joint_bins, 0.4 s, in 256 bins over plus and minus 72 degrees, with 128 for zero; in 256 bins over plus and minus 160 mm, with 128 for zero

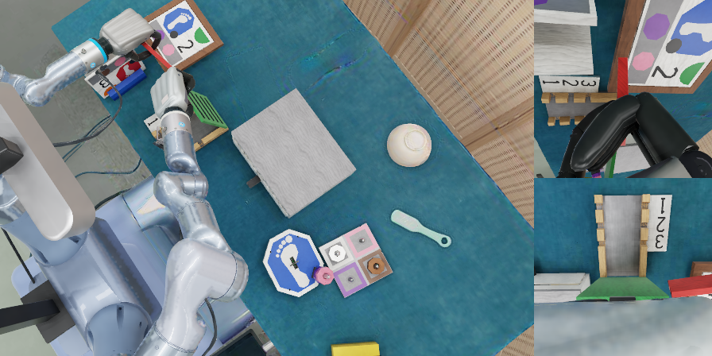R joints 114 -89 13 -77 -21 16 -71, 353 232 210, 7 0 -100, 2 100 0, 23, tips -21 91 116, -41 109 144, -39 76 93, -50 75 74, -64 75 60. L joints -4 -66 -28 -109 52 54 45, 361 412 143, 25 -35 -90, 96 20 19, 9, tips 9 97 113, 33 104 144, 30 71 85, 43 79 70, 57 75 56. Camera 304 -154 1217, 10 14 -99, 82 -58 0

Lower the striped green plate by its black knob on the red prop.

128 128 128 128 128 128 128 18 128 128 128 128 128 128 128 128 128 128 128 128 128 128 128 134 134 136 121 154 121 125 0 128 128 128 128 128 128 128 128 128 128 128 128 128 128 128
